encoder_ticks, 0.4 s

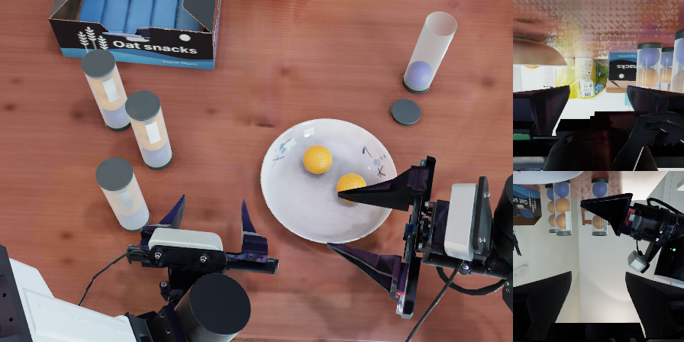R joints 14 77 19 39 -60 -18, 235 -82 149, 22 97 -14, -98 22 -1, 57. L joints -65 104 27 49 -57 -24, 280 64 68, 96 -6 -26, 6 100 0, 70. Camera -3 6 741, 44 1 -90, 4 -100 1
2205,2930,2269,2496,1366,1847,57,1306,3227,2355,2610,1403,1778,70

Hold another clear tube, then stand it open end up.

2205,2930,2269,2496,1366,1847,58,1220,3109,2315,2142,1212,1349,70
